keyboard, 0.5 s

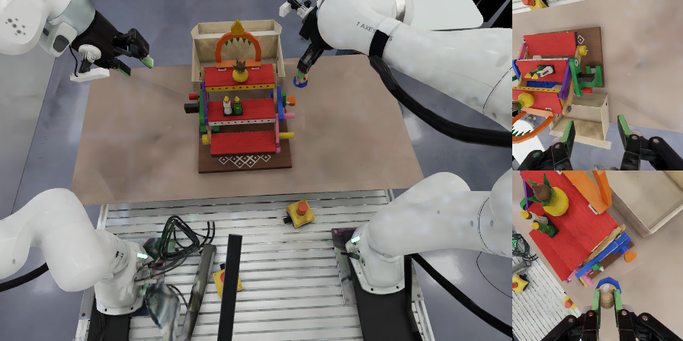R 122 630 601, -27 96 6, 54 10 84, 21. L -297 570 557, 33 93 16, -94 34 -5, 59. Camera 939, -1 90 43, 100 1 0

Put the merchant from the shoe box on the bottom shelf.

R> a14 s53 e7 x21 L> x1
